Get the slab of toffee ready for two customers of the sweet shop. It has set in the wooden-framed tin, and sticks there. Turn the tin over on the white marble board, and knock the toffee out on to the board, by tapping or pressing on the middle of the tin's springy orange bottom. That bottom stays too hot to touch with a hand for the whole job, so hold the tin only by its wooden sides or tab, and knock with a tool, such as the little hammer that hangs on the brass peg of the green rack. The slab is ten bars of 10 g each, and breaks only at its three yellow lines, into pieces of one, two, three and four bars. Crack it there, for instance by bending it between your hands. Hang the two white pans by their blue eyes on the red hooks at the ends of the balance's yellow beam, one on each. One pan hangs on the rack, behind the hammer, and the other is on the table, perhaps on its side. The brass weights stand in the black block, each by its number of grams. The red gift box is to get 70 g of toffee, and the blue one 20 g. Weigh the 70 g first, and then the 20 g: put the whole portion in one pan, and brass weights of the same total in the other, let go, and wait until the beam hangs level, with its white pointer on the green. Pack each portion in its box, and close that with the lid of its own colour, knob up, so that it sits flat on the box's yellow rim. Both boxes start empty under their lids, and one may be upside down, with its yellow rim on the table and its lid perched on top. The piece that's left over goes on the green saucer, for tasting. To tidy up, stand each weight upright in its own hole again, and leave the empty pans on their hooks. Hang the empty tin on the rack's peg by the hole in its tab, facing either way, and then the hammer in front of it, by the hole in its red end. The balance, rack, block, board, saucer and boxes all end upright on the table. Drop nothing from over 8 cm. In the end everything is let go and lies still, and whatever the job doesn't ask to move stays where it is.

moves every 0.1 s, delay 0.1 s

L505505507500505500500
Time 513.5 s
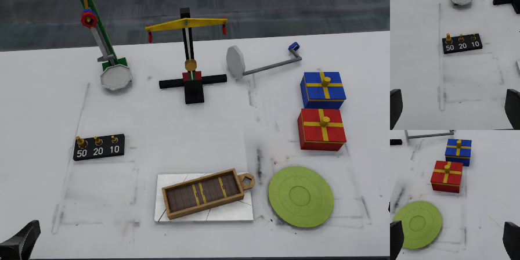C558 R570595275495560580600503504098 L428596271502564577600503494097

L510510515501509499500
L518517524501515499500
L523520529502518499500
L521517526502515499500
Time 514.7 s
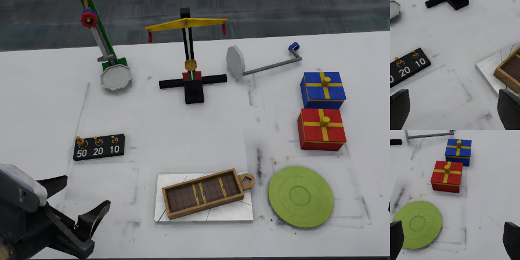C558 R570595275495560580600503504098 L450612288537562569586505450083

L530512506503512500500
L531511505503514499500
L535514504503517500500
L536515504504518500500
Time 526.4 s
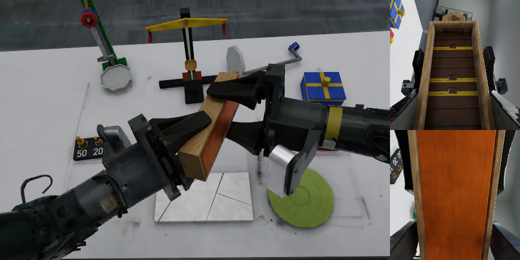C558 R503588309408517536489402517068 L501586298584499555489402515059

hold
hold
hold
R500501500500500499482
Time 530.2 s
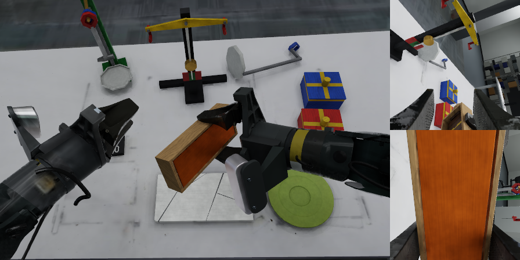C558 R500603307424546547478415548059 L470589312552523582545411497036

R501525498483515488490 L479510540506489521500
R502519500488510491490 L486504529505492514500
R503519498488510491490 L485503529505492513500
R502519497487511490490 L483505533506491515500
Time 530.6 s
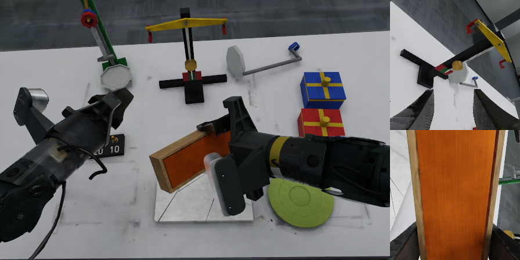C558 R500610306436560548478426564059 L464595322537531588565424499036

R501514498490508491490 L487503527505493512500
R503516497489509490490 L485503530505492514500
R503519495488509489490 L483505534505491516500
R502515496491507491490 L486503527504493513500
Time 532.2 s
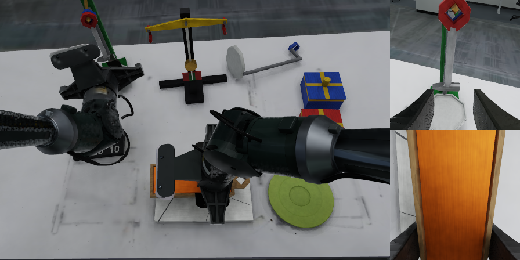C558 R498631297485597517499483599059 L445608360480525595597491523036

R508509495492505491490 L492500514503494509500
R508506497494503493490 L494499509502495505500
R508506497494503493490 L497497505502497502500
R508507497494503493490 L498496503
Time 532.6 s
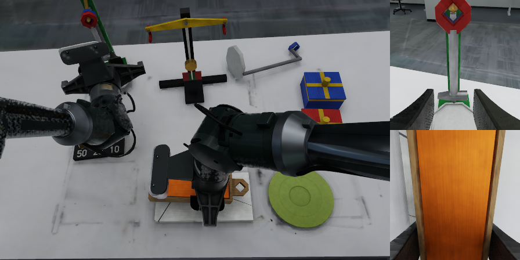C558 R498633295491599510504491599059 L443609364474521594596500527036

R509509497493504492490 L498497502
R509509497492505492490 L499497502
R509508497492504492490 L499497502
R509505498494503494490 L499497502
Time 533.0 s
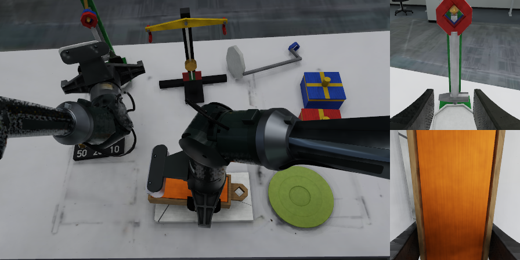C558 R497636294495600503509497600059 L443609364473521594596501527036

R509502499497501495490 L499498501
R510501500498500496490
R510501500499499496490
R509500500499499496490
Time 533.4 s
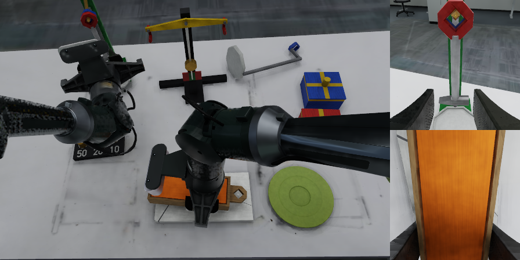C558 R497637294496600501511500599059 L443608364472520594596500528036

R509501500499499496490
R508501500499499496490
R506500501
R503500501
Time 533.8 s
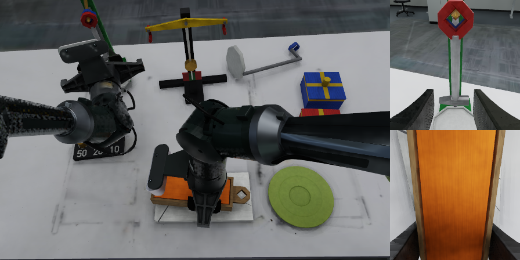C558 R499637294499600499512501599059 L443608364472520594596500528036

hold
hold
hold
hold
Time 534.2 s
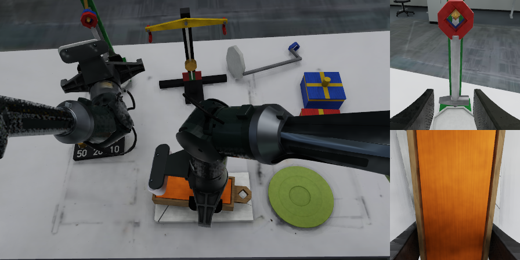C558 R499637294499600499511501599059 L443608364472520594596500528036

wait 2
R501507500 L498501508
R502513500 L496503516
R502515499499501500490 L495504522
R502515499 L497506525
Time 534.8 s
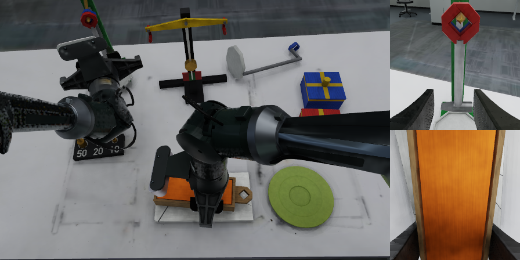C558 R500638294501600499511501599059 L441608367470519594595499530036

R501511500 L499506521499503501500
R500507500 L501505517498503501500
R500505500 L503504510498503501500
R500503499 L504503505498503501500
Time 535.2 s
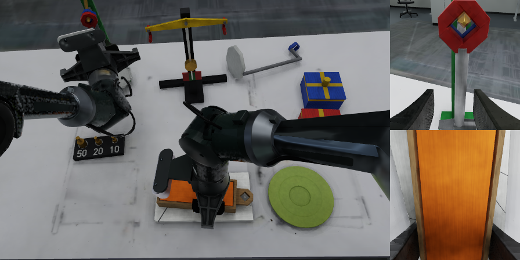C558 R500641294501600498511501599059 L439609374470519594595499531036

R500503499500501501520 L504502502499503501481
R500503499500501501520 L504502501499503501481
R500502499500500501513 L504502501499503501490
R501502498 L504503501
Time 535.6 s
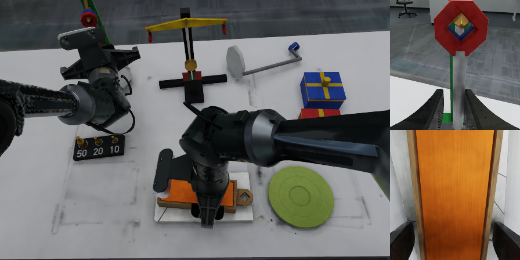C558 R500642294500600499511501599076 L439609375471519594596500530018

R501502498 L503503500
L502503500
L501502499
hold
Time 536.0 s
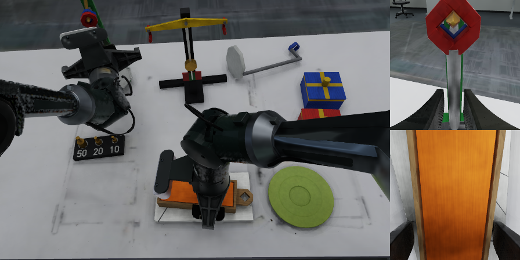C558 R500642294500600499511501599077 L440610375473519594596500528018

hold
R500484499 L500501499499500500482
R500469499 L500501499499499500482
R500472500 L500501499499500500491
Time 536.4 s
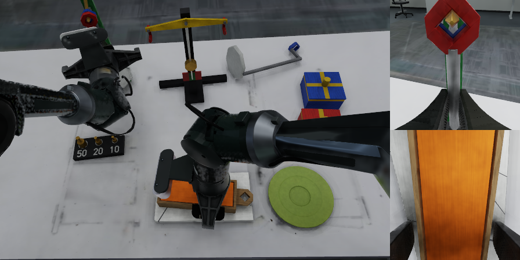C558 R500640294500600499511501599077 L440610375473519594596500528010

R512475505499505500500 L500501499500500499491
R524479511499510501500 L500501499500500499491
R527480513499512502500
R532485515499513501500 L500499499
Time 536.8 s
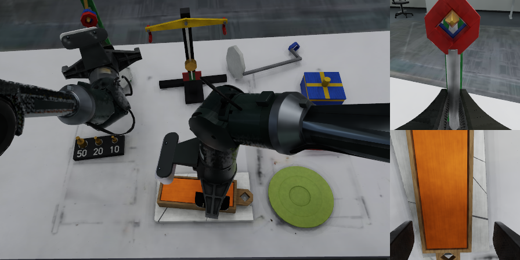C558 R504632297497600500517500599077 L440610375473519594596500528010

R535489516499513501500 L500497499
R538491518499513501500 L500496499
R529493513500509501500 L500496499
R529493514500509501460 L501497495
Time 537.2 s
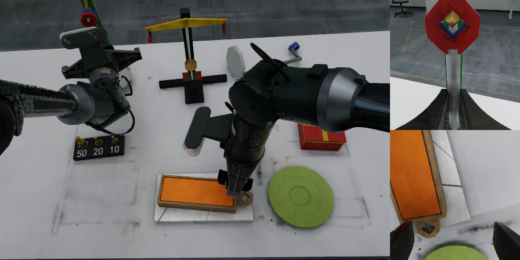C558 R515628303495600501531500595077 L440610375473520594596500527010

R532494516500510501460 L503497491
R537493519500511501473 L504497488
R528495514500508501491 L503497490
R528495514500508501500 L504497489
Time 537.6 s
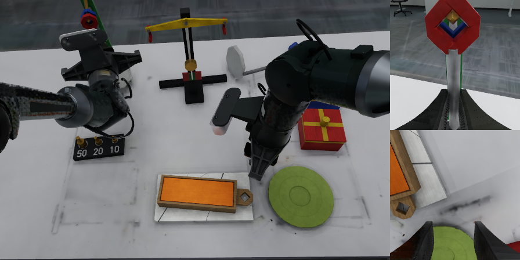C558 R525626309494600503542500591037 L440610373473520594596501527010

R531496515500509501500 L504497488
R537496518501511502500 L505497486
R529497514501508501500 L504495489
R528497514501509501500 L506492488502501500491
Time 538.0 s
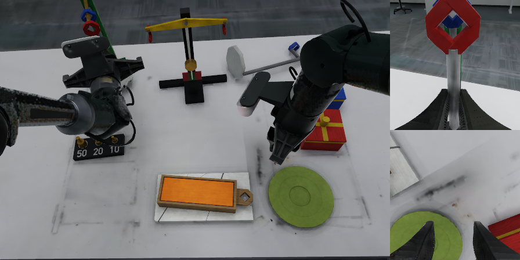C558 R536624314493600504551500586036 L442612369474523594596502527010

R530497517501510502500 L508489487503503500491
R536497520502512503500 L511488485503505500491
R527498516502508502500 L509488489503504500491
R527499516502509502500 L515488484503507500491
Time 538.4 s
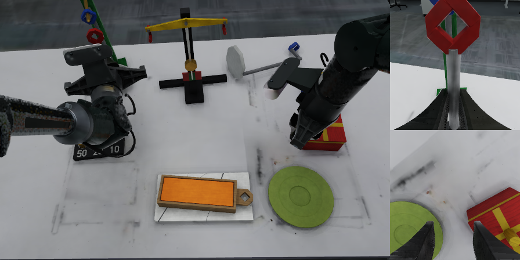C558 R547624320492599506561500579036 L444613364477525594597502523010

R530500517502511502500 L521489477502510500491
R534500519502512503500 L525491472501513500491
R530502518502511503500 L528491470501514501491
R524504516502510503500 L530492469501514500491
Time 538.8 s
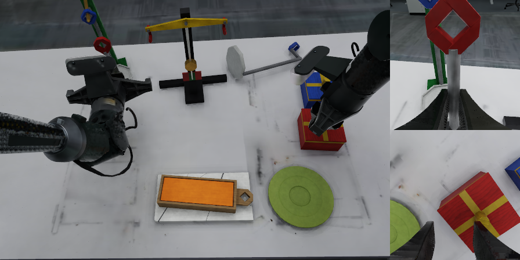C558 R557624324491599509570500571036 L450612356487527595599503513010

R520505515502509503500 L531493467501515500491
R512504511502506502500 L522493478501510500491
R505502507501503501500 L522493478501510499491
R500501504 L524493475501511499491
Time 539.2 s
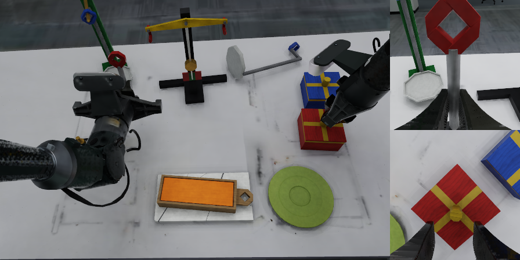C558 R563625328489599513576500565036 L458613346500530596600504499010

R499501503 L528495468500514499491
R499502502 L521495477501510499491
R499502502 L522495477501511499491
R500501502 L524495474501512499491
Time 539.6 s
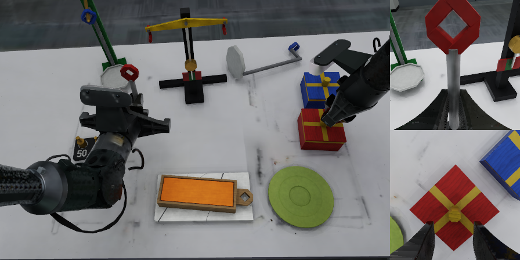C558 R563625328489599512577500564036 L465613337512532594599504487010

R500500502 L528496467500514499491
R500499502 L521495477501510499491
L520496476501511499491
L523497473500512499491
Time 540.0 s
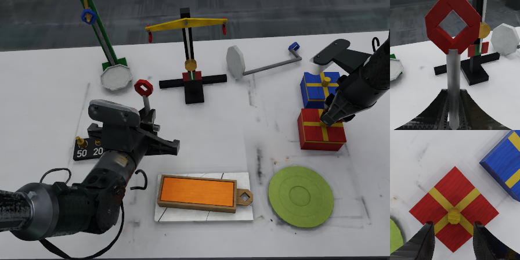C558 R563625329489599513577501564036 L472614328523534591596504474010

L527497467500515498491
L520496477501511498491
L520497476500511498491
L523497472500512498491
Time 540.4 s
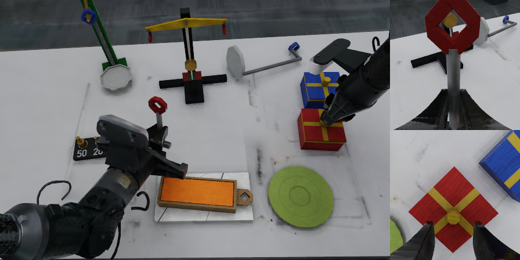C558 R563625329489599513577500564036 L478615319535536586592503461010

L526498467499515498491
L525500466499515499491
L522500470499514499491
L519499475500512499491
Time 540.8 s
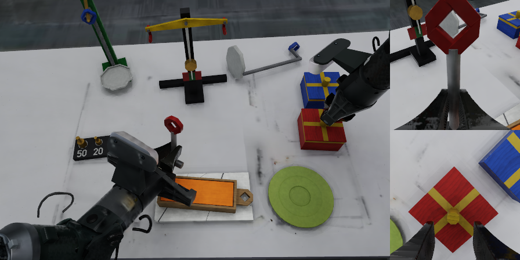C558 R563625329489599513577500564036 L485617308547539579585502448010

L516498479500510498491
L512496485501507498491
L510496488501506498491
L509496490501505498491
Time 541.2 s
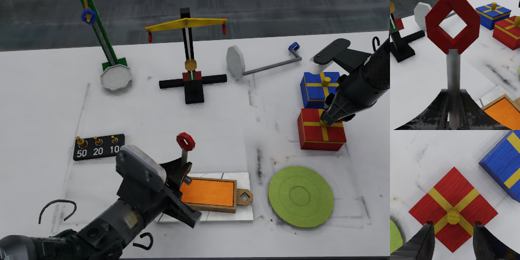C558 R563625329489599513577500564036 L490618302555541573580502439010

L509496491501505498491
L509496492501505498491
L508496492501505498491
L508497492500505498491
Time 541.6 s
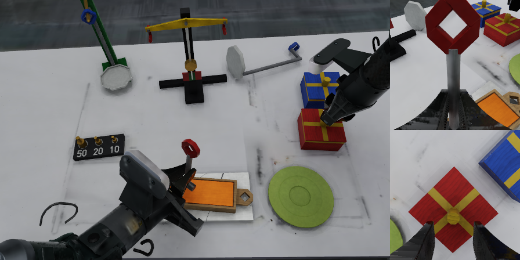C558 R563625329489599513577500564036 L491619299558541570577501436010

L507497492500504498491
L506496494501503498491
L504496497
L503495499
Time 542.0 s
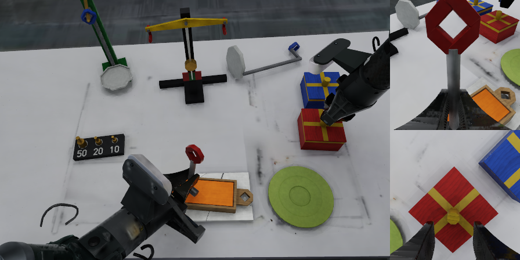C558 R563625329489599513577500564036 L493619297560542568574501433010

L503494500
L503494500
L503494500
L503494501
L502495501
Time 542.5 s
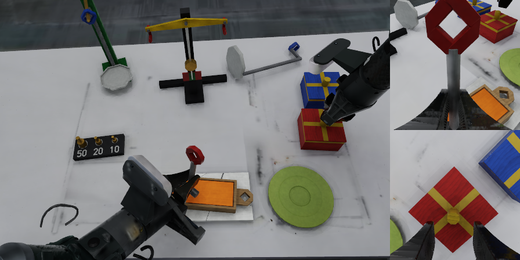C558 R563625329489599513577500564036 L493619297561542567574501433010

L502497501
L501498501
hold
hold
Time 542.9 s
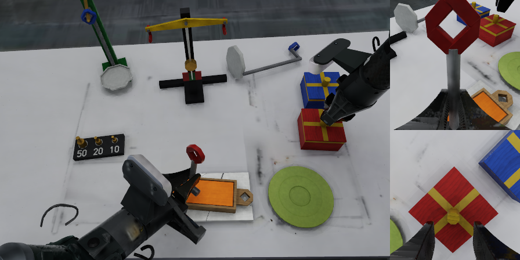C558 R563625329489599513577500564036 L493618297562540568574501432010

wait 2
R498513502 L501506501499500501491
R496525504 L503511502498500502491
R495526504 L504515503497500503491
R495522503 L505516503497500503491
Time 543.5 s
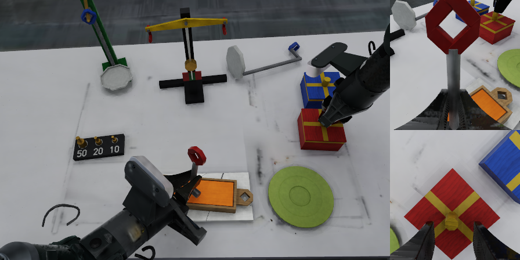C558 R563629330489599512577501563036 L494620297562542567573501432010

R496512501 L506516504497500502491
R497506500 L506516505497500502491
R498503499500499500486 L505514504
R498502499500499500486 L504511503
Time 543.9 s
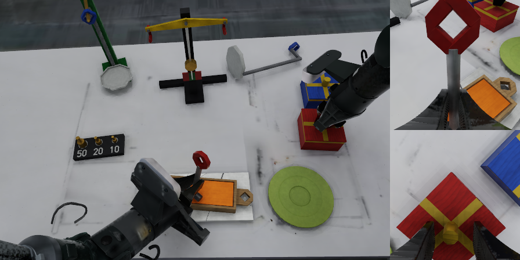C558 R563633330489599512578501563033 L495626297560546565573501432010

R498502499500499500492 L503510503
R498501499 L502512502
R498501499500499500485 L500511502
R499501500500499500485 L500509501
